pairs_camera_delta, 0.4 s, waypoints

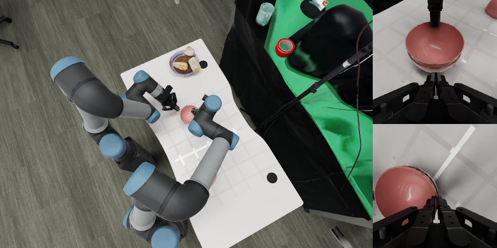R 73 -32 1239, -17 22 96, 87 48 4, 4. L -57 -92 1269, 63 53 57, -47 84 -26, 2. Camera 1267, -1 -28 -96

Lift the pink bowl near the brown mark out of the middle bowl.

R: position x=+0 y=+1 z=+0 rotation rx=-0.1 ry=-0.1 rz=+0.0 grip=-4 | L: position x=+12 y=+4 z=+0 rotation rx=+1.0 ry=-0.6 rz=-0.3 grip=-2
